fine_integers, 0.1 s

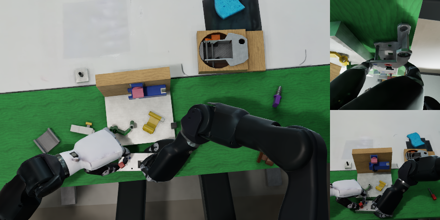R 334 64 28, 18 69 -70, -98 14 -11, 44, tips 6 90 174, 8 152 188, -6 94 121, -25 98 124, -43 98 120. L 327 126 65, -37 -32 -87, 58 -82 5, 11, tips 4 120 162, 5 158 166, 14 113 108, 34 116 106, 51 119 104. Camera 306 23 1218, 13 -1 -99, -5 -100 0
33377,6378,2754,-16283,17947,5488,4438,636,9038,17396,786,15240,18792,-635,9429,12063,-2459,9774,12375,-4292,9838,11999,32719,12586,6463,27268,8451,-6915,1140,440,12000,16159,523,15772,16644,1386,11267,10826,3446,11574,10622,5121,11942,10426

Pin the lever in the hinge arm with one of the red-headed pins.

33658,6219,2738,-16225,17965,5421,0,643,8962,17417,787,15189,18791,-635,9429,12063,-2459,9774,12375,-4291,9840,11990,32719,12613,5678,27261,8526,-6933,0,440,11994,16161,523,15755,16640,1386,11267,10826,3446,11574,10622,5121,11942,10426
